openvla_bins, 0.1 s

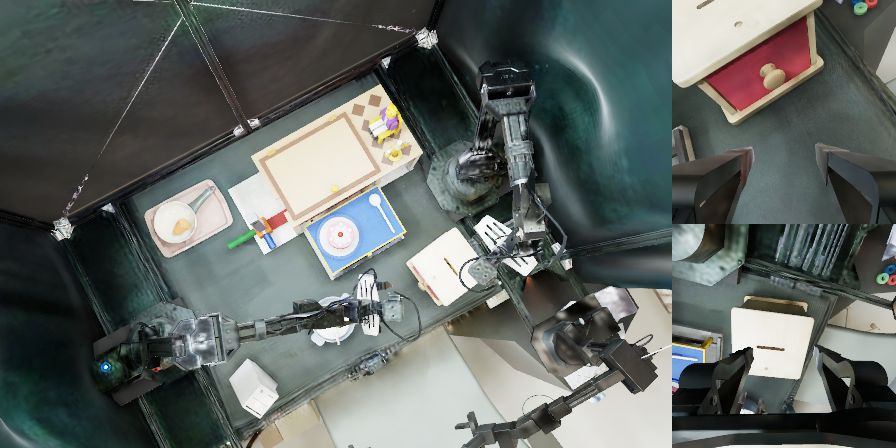R 366 66 1226, -9 23 97, 69 71 -11, 62. L 142 187 1351, 67 -9 74, 8 100 5, 43. Camera 1459, 0 -14 -99

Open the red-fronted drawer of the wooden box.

128 128 128 128 128 128 255 135 127 130 123 125 118 179
